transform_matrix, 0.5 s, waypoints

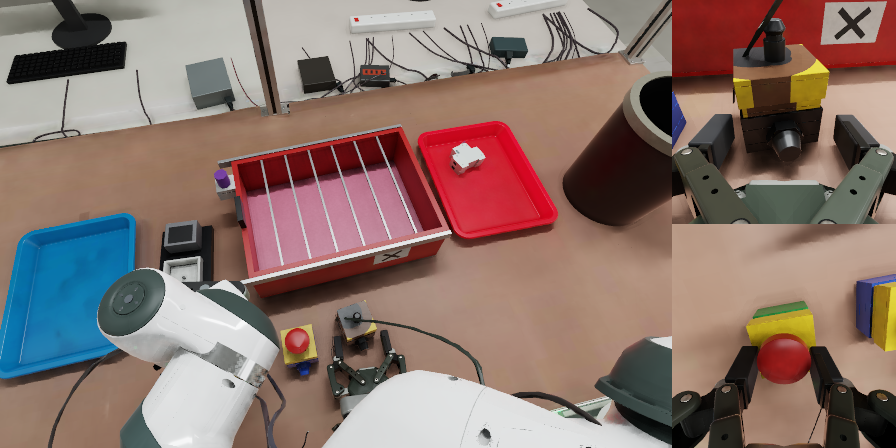R 283 167 86, -1 1 -100, -20 -98 0, 46. L 291 -87 17, 96 -9 -26, -9 -100 0, 83. Camera 143 -7 790, 47 -10 -88, -22 -98 -1
right matrix: 0.980 -0.197 -0.006 0.283 -0.197 -0.980 0.006 0.167 -0.007 -0.005 -1.000 0.086; gripper: 0.046
left matrix: 0.258 -0.093 0.962 0.291 -0.027 -0.996 -0.089 -0.087 0.966 -0.002 -0.260 0.017; gripper: 0.083

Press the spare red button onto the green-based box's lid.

right matrix: 0.981 -0.196 -0.001 0.282 -0.196 -0.981 0.003 0.166 -0.002 -0.002 -1.000 0.066; gripper: 0.006
left matrix: 0.259 -0.092 0.961 0.291 -0.027 -0.996 -0.089 -0.087 0.965 -0.003 -0.261 0.017
